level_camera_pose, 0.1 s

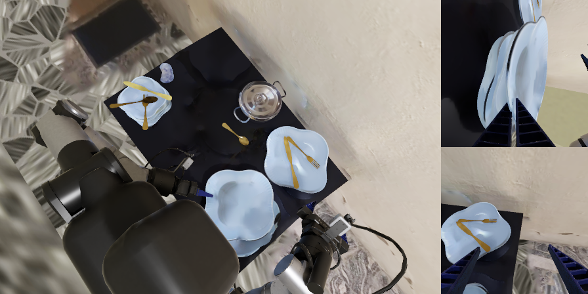R 338 880 9, 54 59 61, 73 4 -68, 103. L -37 1014 78, 88 46 -14, 44 -88 -15, 7. Camera 1098, 0 97 25, 100 0 0
R584720252554559561573504432103 L491754269588546486544412485007

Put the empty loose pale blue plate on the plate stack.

L492755267587547482544412484000
